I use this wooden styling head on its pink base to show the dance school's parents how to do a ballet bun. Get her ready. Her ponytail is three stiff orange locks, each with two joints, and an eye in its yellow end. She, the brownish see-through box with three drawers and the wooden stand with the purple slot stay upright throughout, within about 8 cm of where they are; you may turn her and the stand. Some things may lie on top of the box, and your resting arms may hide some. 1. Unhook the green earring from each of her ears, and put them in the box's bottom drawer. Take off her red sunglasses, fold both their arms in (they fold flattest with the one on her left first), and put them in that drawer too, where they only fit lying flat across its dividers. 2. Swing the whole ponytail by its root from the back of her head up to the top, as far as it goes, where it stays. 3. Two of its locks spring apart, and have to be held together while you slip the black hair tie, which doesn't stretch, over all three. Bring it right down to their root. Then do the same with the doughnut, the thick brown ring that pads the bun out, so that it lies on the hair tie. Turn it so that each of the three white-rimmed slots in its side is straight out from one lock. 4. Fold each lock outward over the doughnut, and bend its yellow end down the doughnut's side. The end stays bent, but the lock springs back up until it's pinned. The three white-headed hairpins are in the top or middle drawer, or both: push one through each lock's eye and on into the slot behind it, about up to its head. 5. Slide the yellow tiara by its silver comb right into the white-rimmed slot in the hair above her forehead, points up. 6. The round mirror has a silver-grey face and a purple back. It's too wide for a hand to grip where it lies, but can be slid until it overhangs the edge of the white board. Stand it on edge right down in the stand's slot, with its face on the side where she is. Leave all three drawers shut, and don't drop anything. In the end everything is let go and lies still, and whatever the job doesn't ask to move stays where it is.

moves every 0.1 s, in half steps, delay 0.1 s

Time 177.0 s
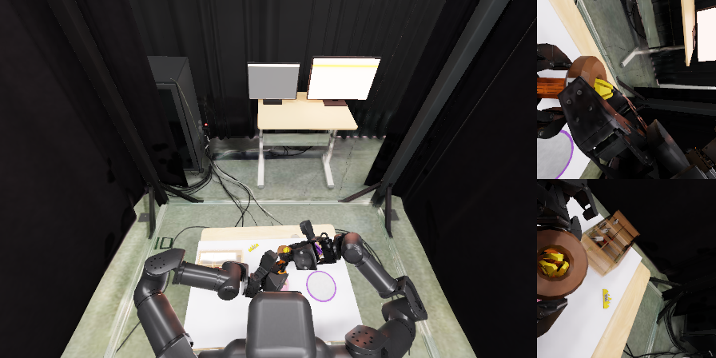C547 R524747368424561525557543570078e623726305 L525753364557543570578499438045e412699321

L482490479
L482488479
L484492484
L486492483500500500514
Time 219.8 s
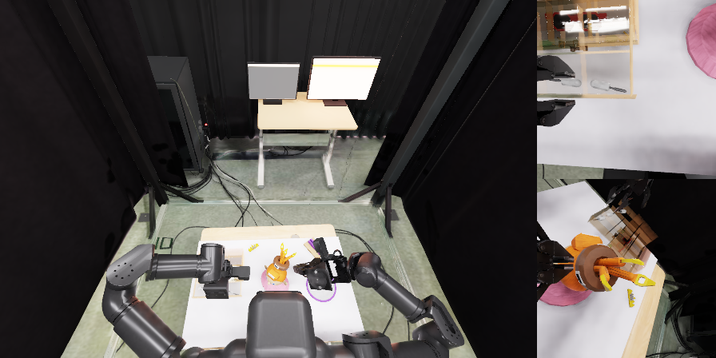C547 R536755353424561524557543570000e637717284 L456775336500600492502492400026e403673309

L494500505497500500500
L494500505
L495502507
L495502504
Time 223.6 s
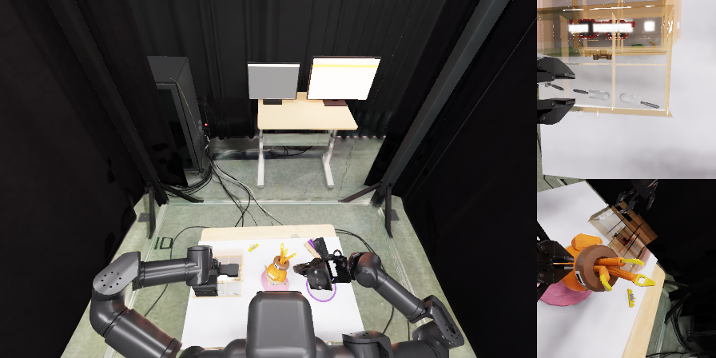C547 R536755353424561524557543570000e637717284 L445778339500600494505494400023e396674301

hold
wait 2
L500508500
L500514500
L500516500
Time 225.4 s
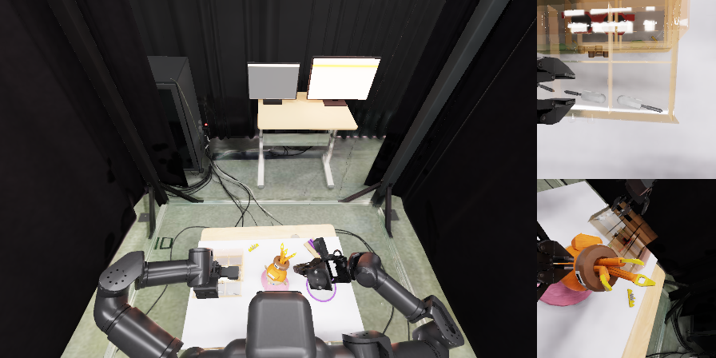C547 R536755353424561524557543570000e637717284 L444784339500600494505494400023e397677303

L500506500
L500508500
L500506500
L500506500
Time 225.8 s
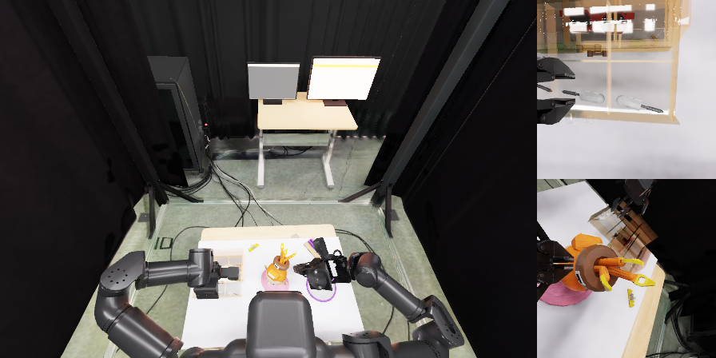C547 R536755353424561524557543570000e637717284 L444785339500600494505494400023e397677304

L500506500
L500506500
L501504502500500500495
L500502503500500500495
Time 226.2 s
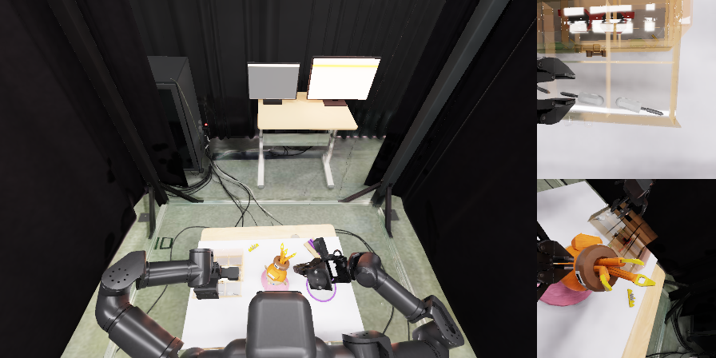C547 R536755353424561524557543570000e637717284 L444786339500600494505494400022e397678304

L500500503500500500490
L500500500500500500491
L500500500500500500492
L500500500500500500494
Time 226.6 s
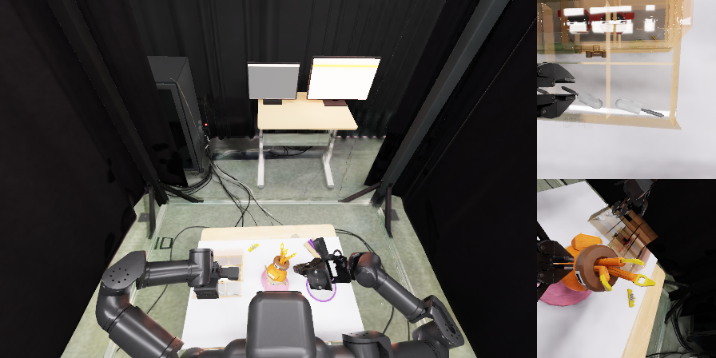C547 R536755353424561524557543570000e637717284 L444786339500600494505494400011e397678304

L500500500500500500495
L500500500500500500495
hold
hold
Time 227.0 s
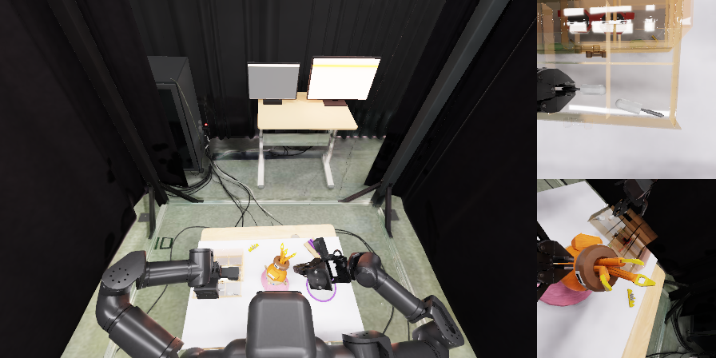C547 R536755353424561524557543570000e637717284 L444786339500600494505494400003e397678304

hold
L500500500500500500519
L500500500500500500519
L500500500500500500515
L500500500500500500505
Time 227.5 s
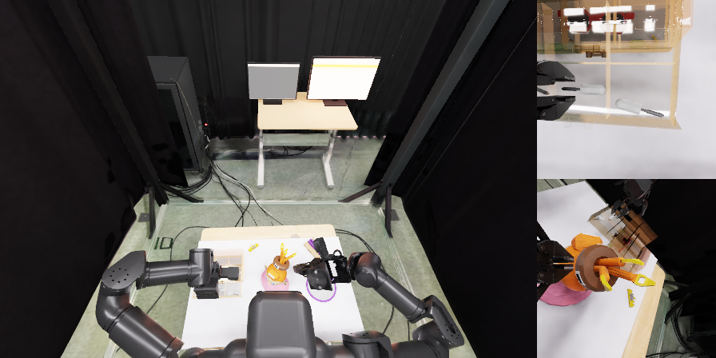C547 R536755353424561524557543570000e637717284 L444786339500600494505494400018e397678304

hold
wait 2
L500490500
L500480500
L502474499
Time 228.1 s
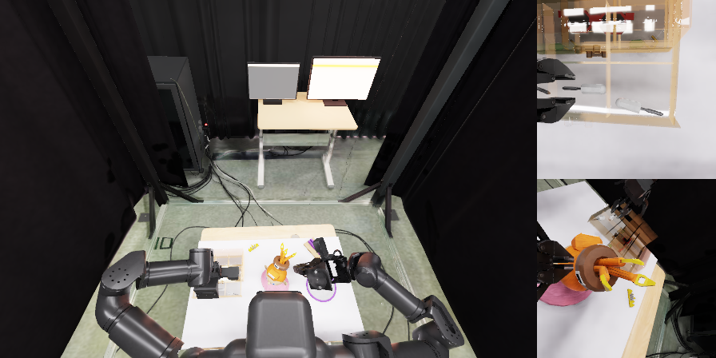C547 R536755353424561524557543570000e637717284 L444785339500600494505494400021e397677304

L502476499
L508482501
L515490503
L518494503497500500500
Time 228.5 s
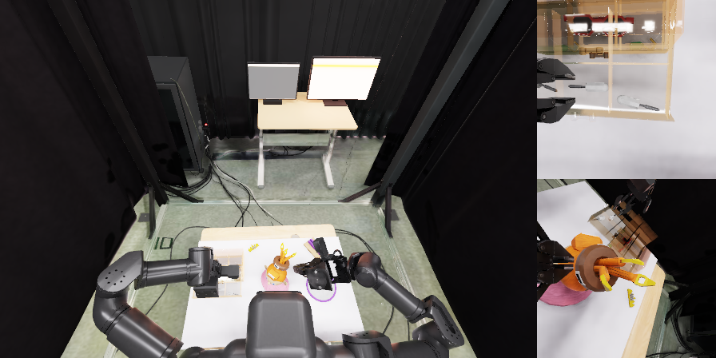C547 R536755353424561524557543570000e637717284 L445781339500600494505494400021e397675303

L514494501
L513494503
L511496501
L507498502
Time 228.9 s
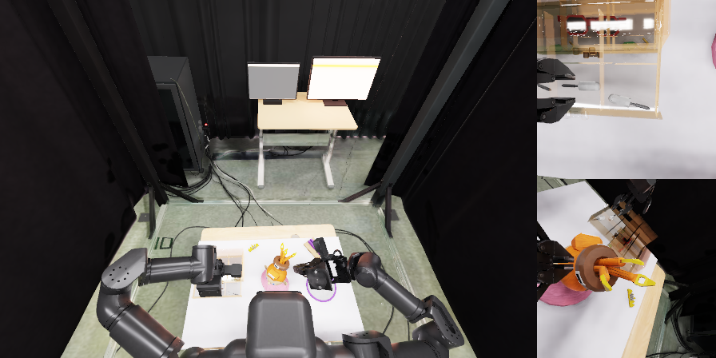C547 R536755353424561524557543570000e637717284 L448780339501600493505493400021e399675305

L507498502
L507498502
L510496502498500501500
L507496502
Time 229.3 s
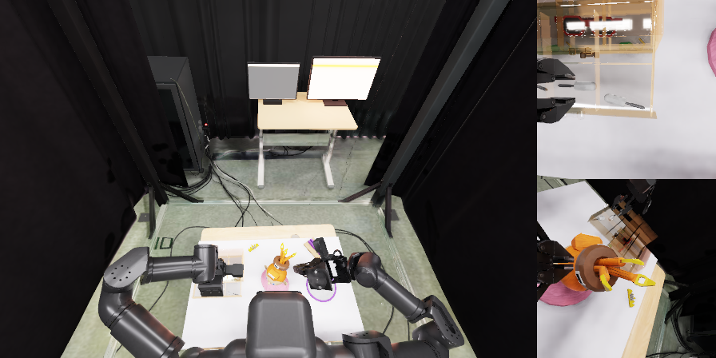C547 R536755353424561524557543570000e637717284 L450780339500600492505492400021e400675307

L507498502
L506498500
L507498502
L507498502499500498500
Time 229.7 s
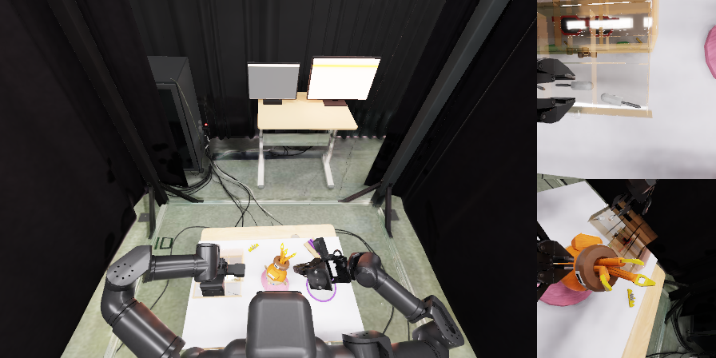C547 R536755353424561524557543570000e637717284 L451780339500600492505492400021e401675308

L507498502
L507498502
L507498502
L507498502
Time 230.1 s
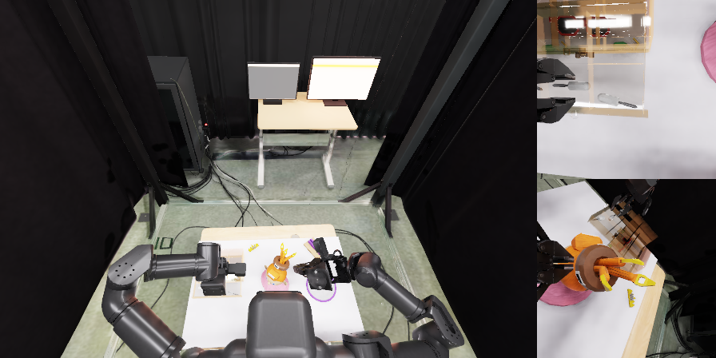C547 R536755353424561524557543570000e637717284 L452780339501600491505491401021e402675309

L506498500
L506498500
L506498500498500501500
L504498502
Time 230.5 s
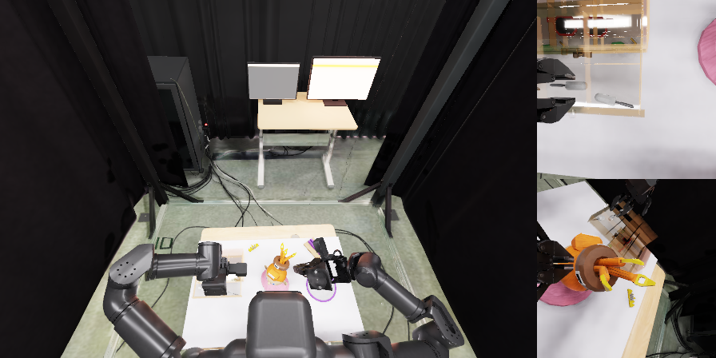C547 R536755353424561524557543570000e637717284 L453779339501600491505491401021e402674309

hold
hold
hold
L503510500502498499500
L503522500504498499500
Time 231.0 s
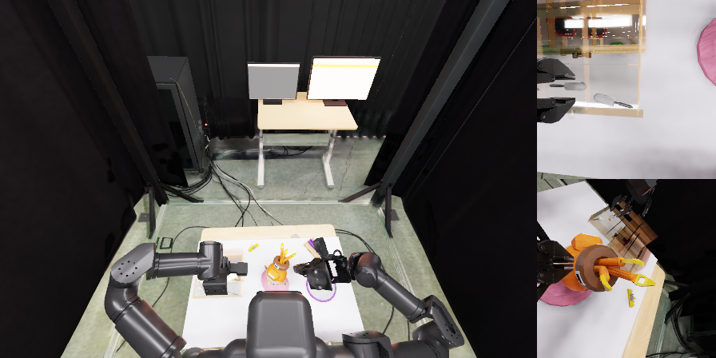C547 R536755353424561524557543570000e637717284 L454780340500600491505491401021e403675310

L502522499
L502518499503500500500
L501518502
L500518500
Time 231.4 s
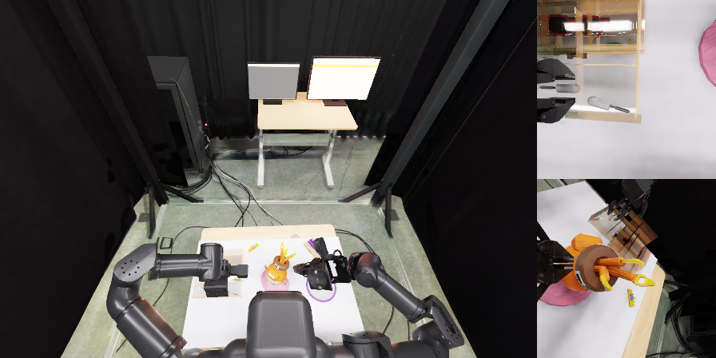C547 R536755353424561524557543570000e637717284 L454784340500600493505493400021e403677311

L500518500
L500512500500500500480
L500506500500500500480
L498502501500500500488
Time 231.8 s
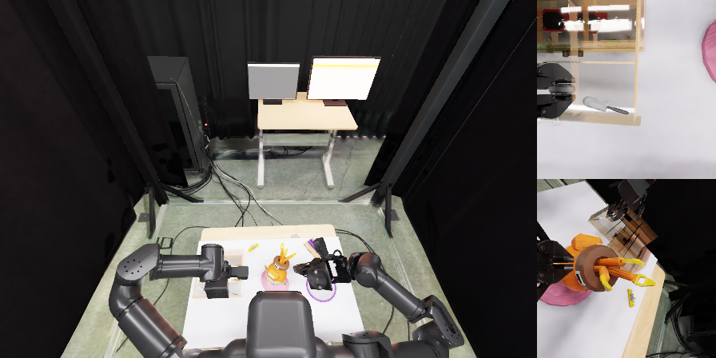C547 R536755353424561524557543570000e637717284 L454786339500600493505493400012e404679312

L498502501500500500490
L500502500500500500490
L500502500500500500490
L500490500
L500478500
L500468500
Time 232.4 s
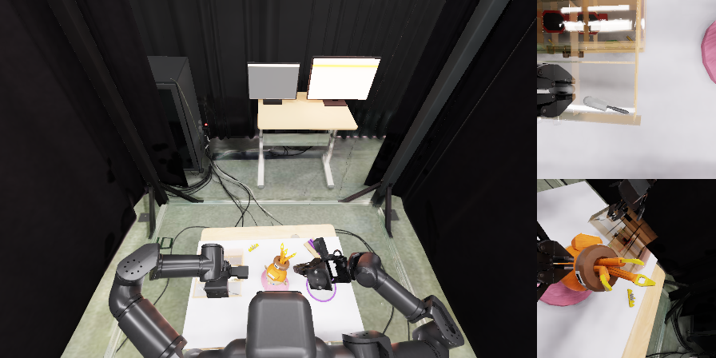C547 R536755353424561524557543570000e637717284 L454785340500600493505493400011e403678312

L500466500
L501466502
L501468502
L501468502
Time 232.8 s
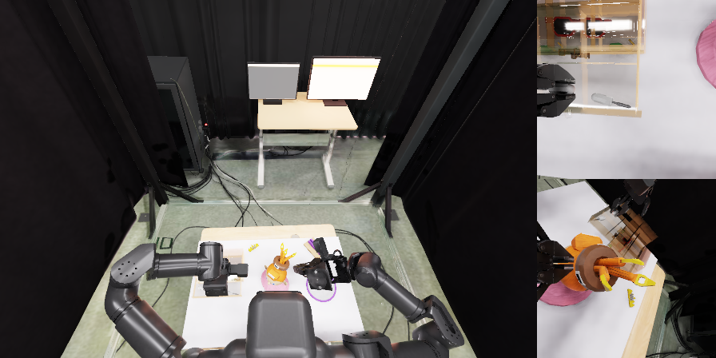C547 R536755353424561524557543570000e637717284 L454779339500600493505493400011e403675310

L500466500
L500466500
L501468502
L501480502
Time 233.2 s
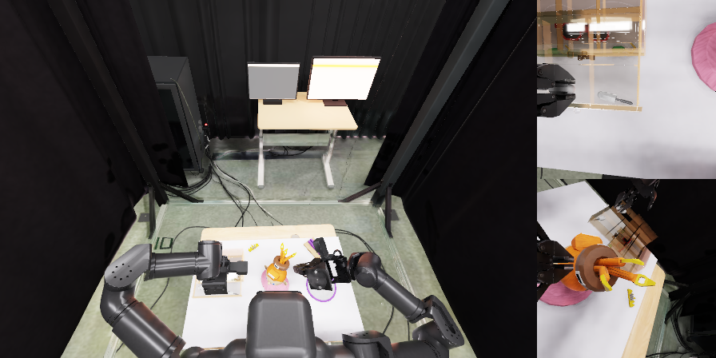C547 R536755353424561524557543570000e637717284 L454773339500600493505493400011e402672308

L501490502
hold
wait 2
R515466477491500505500
R532432455482500510500
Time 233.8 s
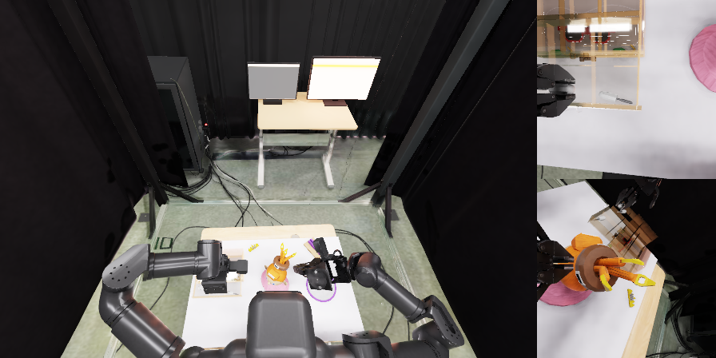C547 R537754351423560523556545570000e638713283 L454772340500600493505493400011e402671307

R546416449481500511500
R547420447479502510500
R544432450478502505500
R544442453479500502500
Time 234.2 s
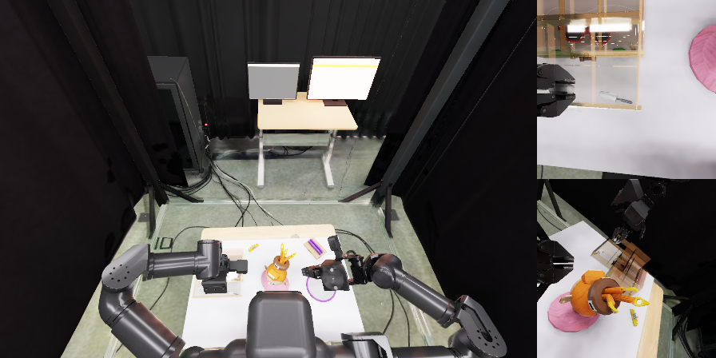C547 R544736341417554514550561562000e643685275 L454771340500600493505493400011e402671307

R531448474476500509500
R520454496476502512500
R506462513473502515500
R498468520470502517500
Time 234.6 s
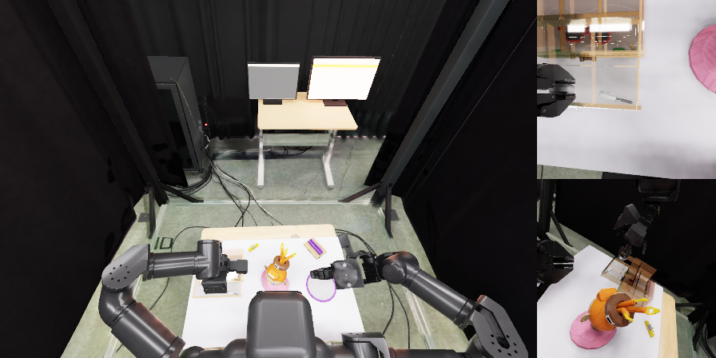C547 R549727336414551506546572551000e640669271 L454771340501600493505493400011e402671307

R493476529469500519500
R490482535469500519500
R487490537466500518500
R485498538466500516500
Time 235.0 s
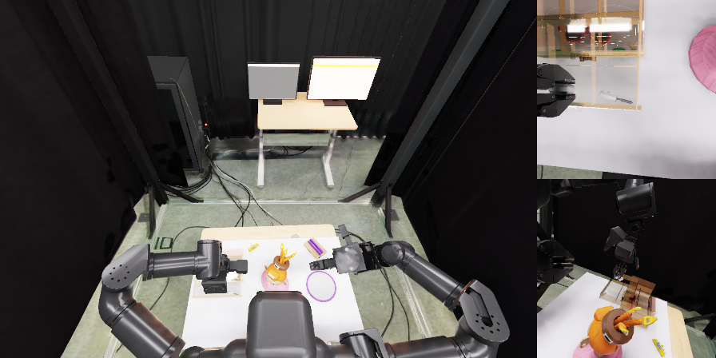C547 R547719341407537495533589532000e638669283 L454771340501600493505493400011e402671307

R484504543465500514500
R481506542465500514500
R477514548468500514500
R474520550470500514500
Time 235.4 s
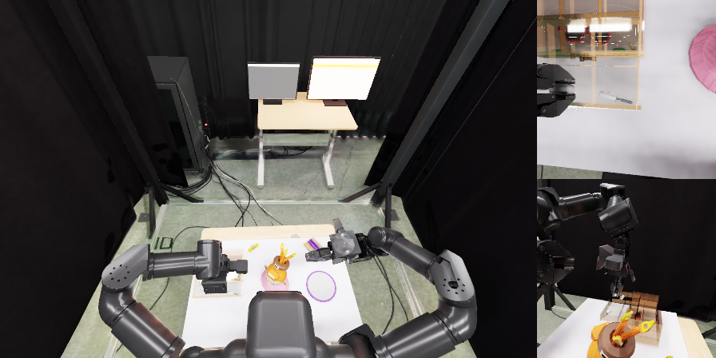C547 R543718350403522488521597509000e628663299 L454771340501600493505493400011e402671307

R470532554475500511500
R467540554480500507500
R474534540485500504500
R473536539488500505500
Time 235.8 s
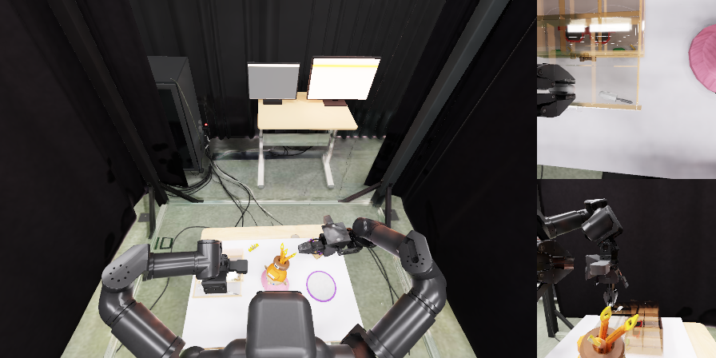C547 R537722360402513485514599494000e616666315 L454771340501600493505493400011e402671307

R468540545488500507500
R468544545487500506500
R479532528491500502500
R484526524494500502500
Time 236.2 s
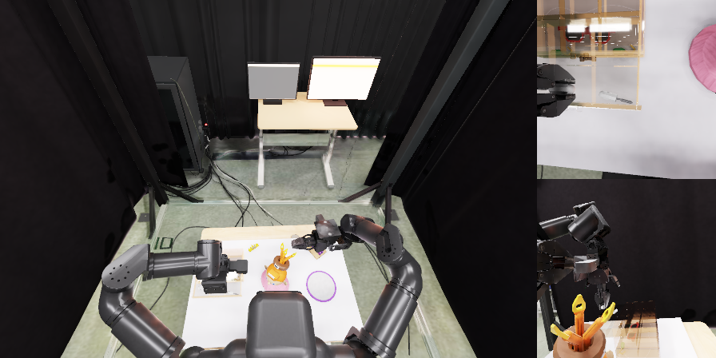C547 R532729368401507484510599486000e607673325 L454771340501600493505493400011e402671307

R482520525494500505500
R482522523494500502500
R487520519496500501500
R490514516497500503500
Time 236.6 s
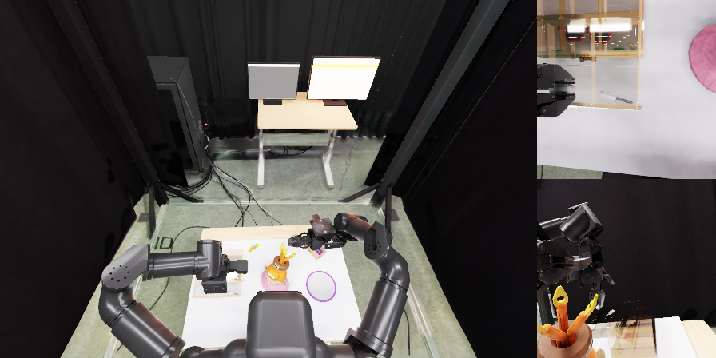C547 R529733373401504484507598482000e601678330 L454771340501600493505493400011e402671307

R492512512
R492510509496500501500
R492508509
R491508511
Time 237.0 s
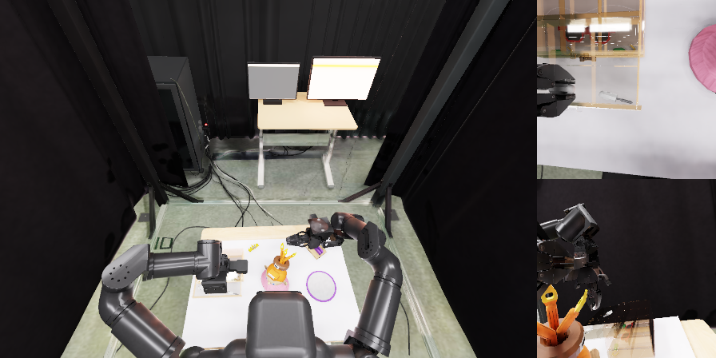C547 R527735375401503484506598480000e598681332 L454771340501600493505493400011e402671307

R493508511497500503500
R495506507
R497506503
hold
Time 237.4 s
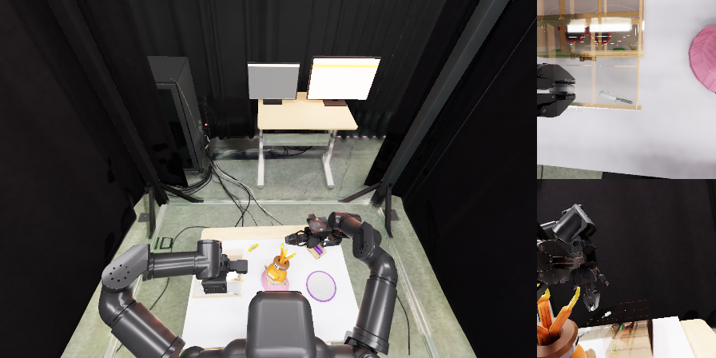C547 R526736377401502484505598479000e595684334 L454771340501600493505493400011e402671307

hold
hold
R492518494
R485540489
R481554487
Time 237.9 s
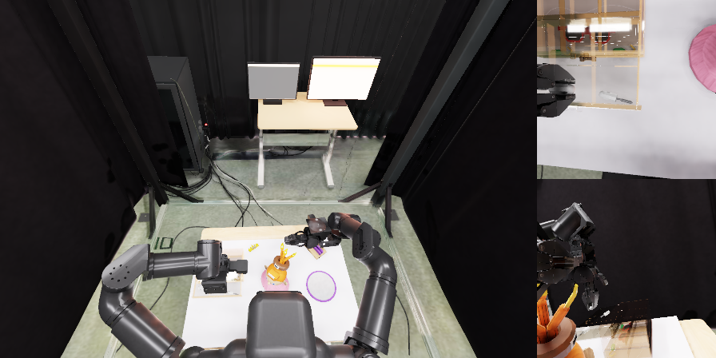C547 R525738377401502485505598479000e595685334 L454771340501600493505493400011e402671307

R479552491
R486532496
R489526496
R490526498
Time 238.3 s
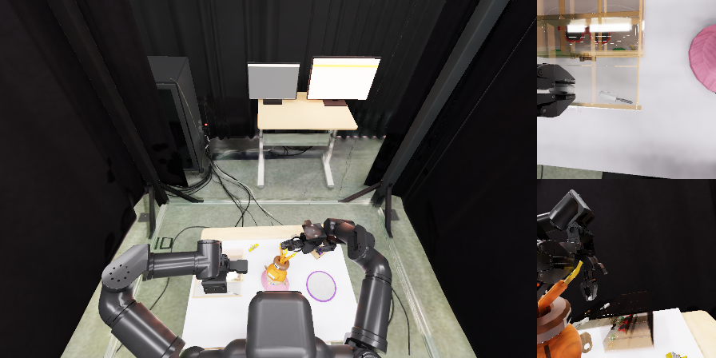C547 R522746375401502484505597478000e593690335 L454771340501600493505493400011e402671307

R491526495
R493520495
R495516497
R495514494
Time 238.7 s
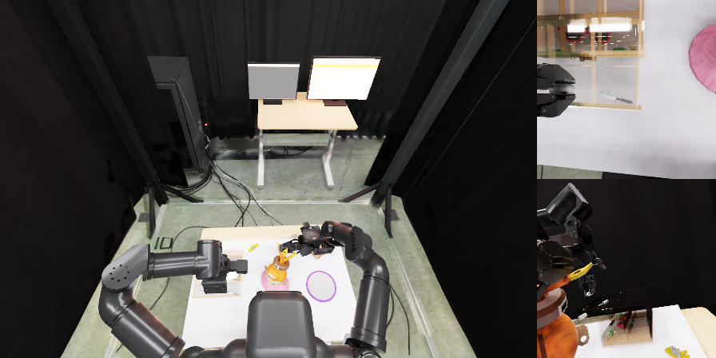C547 R521751374401502484505598478000e592692335 L454771340501600493505493400011e402671307

R496512495
R498510491
R499510490
R501508489
